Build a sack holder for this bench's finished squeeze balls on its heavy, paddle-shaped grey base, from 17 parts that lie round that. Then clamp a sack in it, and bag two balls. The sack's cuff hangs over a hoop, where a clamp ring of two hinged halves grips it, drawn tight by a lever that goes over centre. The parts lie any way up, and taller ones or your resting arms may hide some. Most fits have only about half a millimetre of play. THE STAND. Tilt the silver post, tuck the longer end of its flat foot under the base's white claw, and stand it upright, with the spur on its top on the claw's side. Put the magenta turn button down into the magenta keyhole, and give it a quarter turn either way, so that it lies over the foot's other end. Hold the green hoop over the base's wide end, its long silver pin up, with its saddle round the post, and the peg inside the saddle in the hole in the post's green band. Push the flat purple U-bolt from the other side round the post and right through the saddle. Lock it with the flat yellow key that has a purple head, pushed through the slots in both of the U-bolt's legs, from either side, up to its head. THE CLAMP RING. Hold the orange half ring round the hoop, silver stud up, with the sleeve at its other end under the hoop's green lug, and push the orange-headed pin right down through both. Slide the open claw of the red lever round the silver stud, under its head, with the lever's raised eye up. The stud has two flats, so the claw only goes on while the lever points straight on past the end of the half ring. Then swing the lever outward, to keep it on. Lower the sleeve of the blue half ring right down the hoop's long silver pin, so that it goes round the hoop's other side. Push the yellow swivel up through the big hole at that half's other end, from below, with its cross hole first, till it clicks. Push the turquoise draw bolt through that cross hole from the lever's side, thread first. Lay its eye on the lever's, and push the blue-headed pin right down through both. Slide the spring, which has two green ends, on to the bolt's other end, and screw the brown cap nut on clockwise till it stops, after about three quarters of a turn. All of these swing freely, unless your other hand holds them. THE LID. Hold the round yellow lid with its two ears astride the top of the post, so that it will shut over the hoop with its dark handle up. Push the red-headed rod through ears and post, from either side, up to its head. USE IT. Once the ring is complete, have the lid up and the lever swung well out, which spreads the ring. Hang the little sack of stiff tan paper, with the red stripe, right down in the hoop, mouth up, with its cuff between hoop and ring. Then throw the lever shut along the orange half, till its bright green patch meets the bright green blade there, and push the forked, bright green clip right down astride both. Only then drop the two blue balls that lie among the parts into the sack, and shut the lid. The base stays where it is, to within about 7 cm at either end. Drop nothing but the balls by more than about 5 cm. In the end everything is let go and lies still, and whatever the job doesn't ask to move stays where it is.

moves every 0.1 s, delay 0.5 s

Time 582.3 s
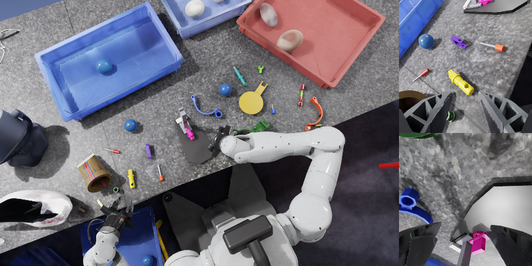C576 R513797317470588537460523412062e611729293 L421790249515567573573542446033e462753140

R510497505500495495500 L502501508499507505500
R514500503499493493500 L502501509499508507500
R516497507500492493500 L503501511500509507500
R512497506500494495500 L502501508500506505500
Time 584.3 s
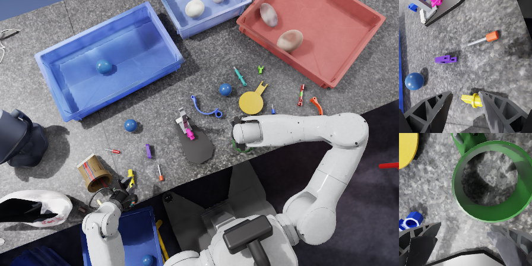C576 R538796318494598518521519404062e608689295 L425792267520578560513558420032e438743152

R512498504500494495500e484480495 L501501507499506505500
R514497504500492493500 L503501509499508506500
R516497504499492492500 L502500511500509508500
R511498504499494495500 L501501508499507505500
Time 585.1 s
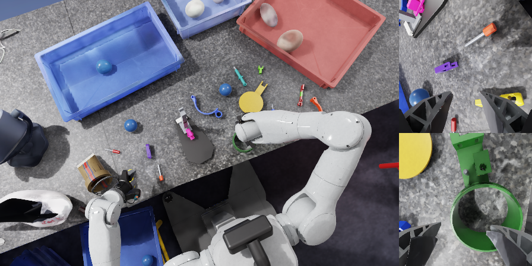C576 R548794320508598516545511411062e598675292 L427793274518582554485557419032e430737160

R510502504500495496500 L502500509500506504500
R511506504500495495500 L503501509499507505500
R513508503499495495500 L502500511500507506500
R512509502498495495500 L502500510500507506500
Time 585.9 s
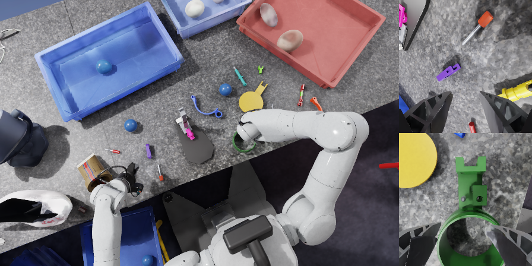C576 R557795322519597518562502421062e592671291 L428793280515586549460550423032e427739170

L503501513499511508500
L504500512499509507500
L503500513500509507500
L503501514500511509500
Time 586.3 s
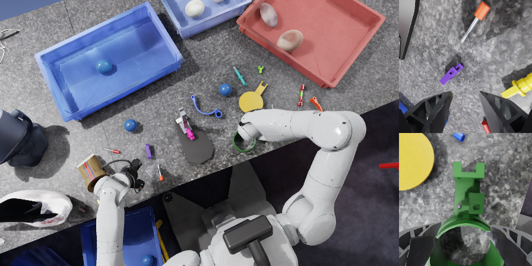C576 R559796322521596517564500423062e590671292 L429794284513588546446545429032e427743175

L503501512499509507500
L504500512499509507500e495494515
L503500514499511509500e494491516
L502501511499510508500
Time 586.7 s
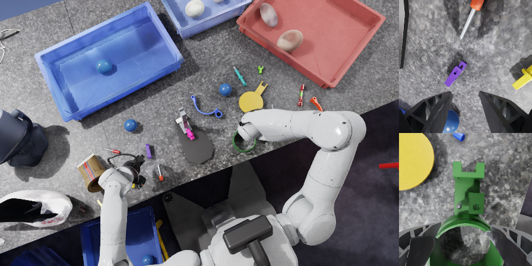C576 R559796322521596517564500423062e590671292 L430794289509590543432537437032e427746182

L503501511499509506500
L503501511499509507500
L503501511500509507500e496491512
L502501507500506504500e493486507
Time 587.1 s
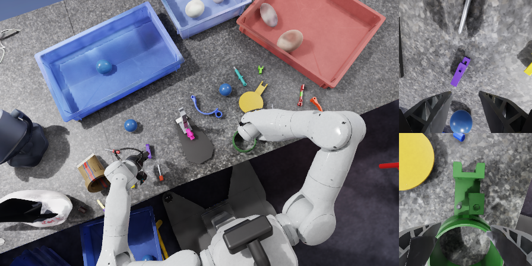C576 R559797322521596517564500423062e590671292 L432795294503591541418526449032e427747189

L499501505499505505500
L500500508499506506500
L503500508499506505500
L502500507499506504500e495488508
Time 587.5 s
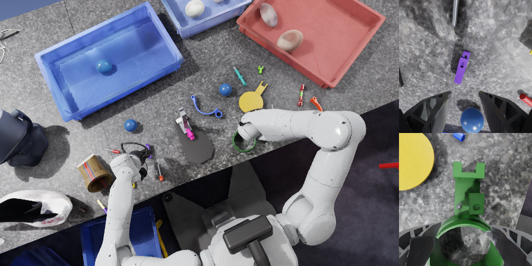C576 R559797322521596517564500423062e590671292 L434795299501592540410518461032e426746194

L501501506500505504500e493484507
L498502505500503504500
L500503504499502502500
L500503504499502502500
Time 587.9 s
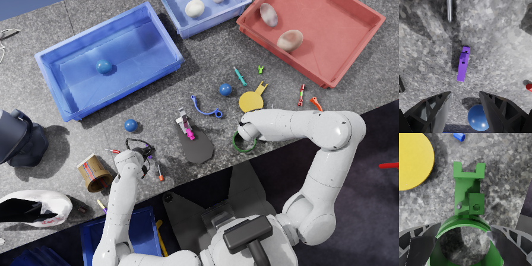C576 R559797322521596517564500423062e590671292 L433795301497592539406511467032e425743197

L500503504e495487504
L501503503500502501500e493483503
L497502502500502502500
L498503503500502502500
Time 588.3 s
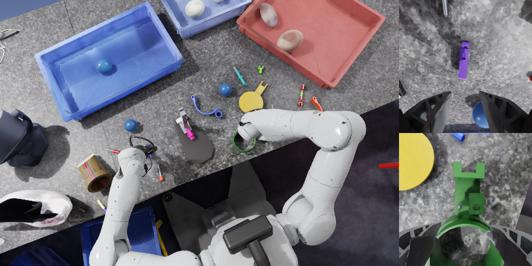C576 R559797322521596517564500423062e590671292 L434796304495592539404507473032e423739200

L499503503
L501503503500502501500e497489505
L500502503500502502500e496486505
L497502502499502503500
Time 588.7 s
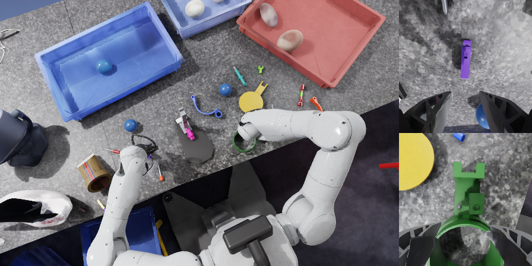C576 R559797322521596517564500423062e590671292 L434797305495592539403505475032e422736202

L499503503
L500503503500501501500
Le498492503
Le497491502
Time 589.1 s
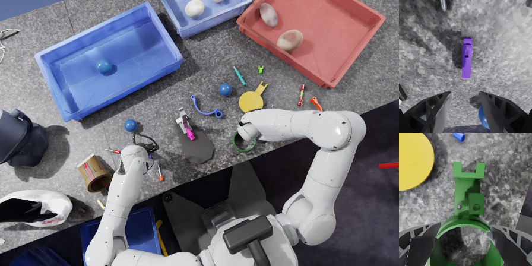C576 R559797322521596517564500423062e590671292 L434799306494592539402503478032e422735203

L498499500
hold
hold
hold
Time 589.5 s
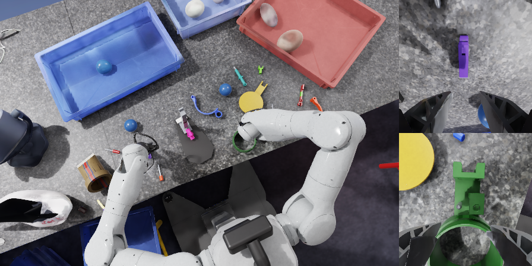C576 R559797322521596517564500423062e590671292 L434799307493592539402501479032e422733204

hold
hold
hold
hold
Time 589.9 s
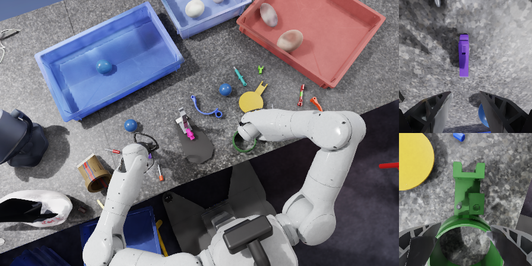C576 R559797322521596517564500423062e590671292 L434799307493592539402501480032e421731205

hold
R502505501 L501506500499500500500
R505510502 L501512500498500501500
R506513503 L502515500497500501500
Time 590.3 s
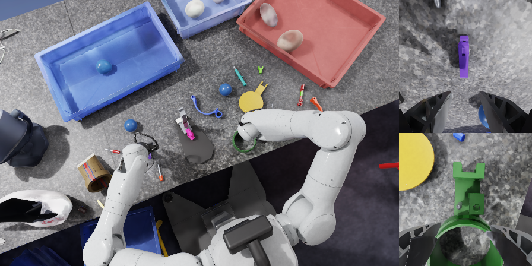C576 R559797322521596517564500423062e590671292 L434799307493592539402501480032e421732205

R505511502 L502514500e501496509
R505511502 L501513502e500494508
R505511502 L499511503
R505511502 L499511503
R504510502 L500511503499500500500
R504508502 L501510502e501496508
